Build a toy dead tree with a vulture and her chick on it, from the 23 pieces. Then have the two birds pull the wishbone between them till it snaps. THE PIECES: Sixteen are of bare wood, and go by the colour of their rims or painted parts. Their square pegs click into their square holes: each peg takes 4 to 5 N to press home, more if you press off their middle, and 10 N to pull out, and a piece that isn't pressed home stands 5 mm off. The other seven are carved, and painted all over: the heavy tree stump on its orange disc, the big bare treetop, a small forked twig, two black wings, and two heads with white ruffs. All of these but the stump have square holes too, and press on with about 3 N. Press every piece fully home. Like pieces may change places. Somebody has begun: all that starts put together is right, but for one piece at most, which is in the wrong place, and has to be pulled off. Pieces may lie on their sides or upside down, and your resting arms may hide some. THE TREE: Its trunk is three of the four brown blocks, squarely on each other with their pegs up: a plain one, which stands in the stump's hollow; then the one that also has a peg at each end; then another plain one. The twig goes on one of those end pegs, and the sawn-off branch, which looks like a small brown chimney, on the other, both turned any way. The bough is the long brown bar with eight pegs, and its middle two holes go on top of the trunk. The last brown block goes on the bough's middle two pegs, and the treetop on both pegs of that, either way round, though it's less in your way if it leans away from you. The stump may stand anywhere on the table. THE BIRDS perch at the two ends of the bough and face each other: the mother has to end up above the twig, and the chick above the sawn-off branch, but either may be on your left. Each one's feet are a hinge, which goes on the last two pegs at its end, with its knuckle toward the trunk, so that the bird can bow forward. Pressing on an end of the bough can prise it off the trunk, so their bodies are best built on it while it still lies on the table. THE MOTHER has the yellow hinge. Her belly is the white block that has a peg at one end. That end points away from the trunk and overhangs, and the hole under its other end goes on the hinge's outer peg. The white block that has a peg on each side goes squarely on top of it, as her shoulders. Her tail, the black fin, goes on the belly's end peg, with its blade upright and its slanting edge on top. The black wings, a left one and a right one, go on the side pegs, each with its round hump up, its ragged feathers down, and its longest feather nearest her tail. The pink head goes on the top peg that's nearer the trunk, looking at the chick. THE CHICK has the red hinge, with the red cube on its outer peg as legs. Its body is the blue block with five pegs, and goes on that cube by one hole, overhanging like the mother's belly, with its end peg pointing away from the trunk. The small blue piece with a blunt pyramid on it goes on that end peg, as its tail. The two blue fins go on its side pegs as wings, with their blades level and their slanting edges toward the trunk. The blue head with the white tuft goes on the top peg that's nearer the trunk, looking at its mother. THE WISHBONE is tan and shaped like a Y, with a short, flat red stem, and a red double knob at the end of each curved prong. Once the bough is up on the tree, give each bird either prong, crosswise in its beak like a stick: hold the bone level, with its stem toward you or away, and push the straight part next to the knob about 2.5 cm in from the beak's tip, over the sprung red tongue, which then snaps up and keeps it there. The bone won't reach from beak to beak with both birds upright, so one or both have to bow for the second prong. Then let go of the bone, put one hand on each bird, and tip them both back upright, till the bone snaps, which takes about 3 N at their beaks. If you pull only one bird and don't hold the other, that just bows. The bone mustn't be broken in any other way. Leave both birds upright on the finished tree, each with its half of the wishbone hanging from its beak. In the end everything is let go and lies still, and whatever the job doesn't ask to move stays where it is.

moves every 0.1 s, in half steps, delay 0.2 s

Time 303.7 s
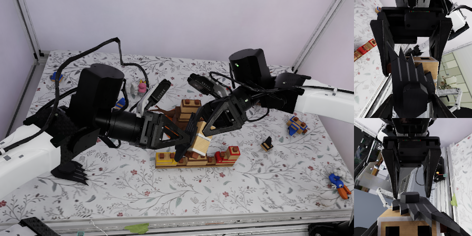C551 R521607327424519438477581553074 L515606323597526501523418448052

L477492500
L458494509499498503500
L447496511496494506500
L450508520486486509500
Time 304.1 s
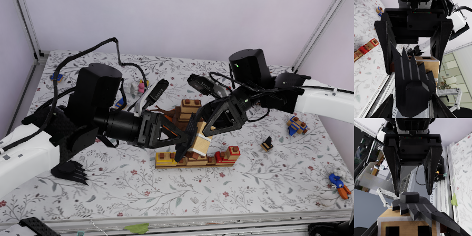C551 R521607327424519438477582553074 L513607324596526501523417449052

L455524523478480515500
L463540526470476517500
L466546534466472519500
L464552541465466521500
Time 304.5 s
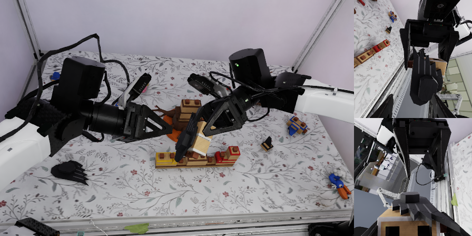C551 R521606327424519438477582553074 L506608328595531508531415457052

L461556544463462522500
L458554543463460522500
L456554542463458522500
L455556540464458524500
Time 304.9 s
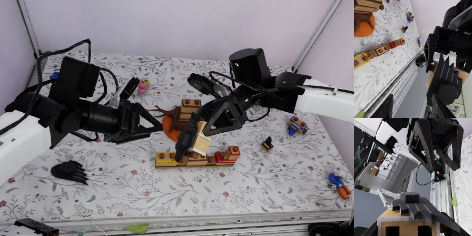C551 R521606327424519438477582553074 L501615334590541515543413475052

L452556539464458524500
L451556535464458524500
L448558532464456524500
L445558529464456524500
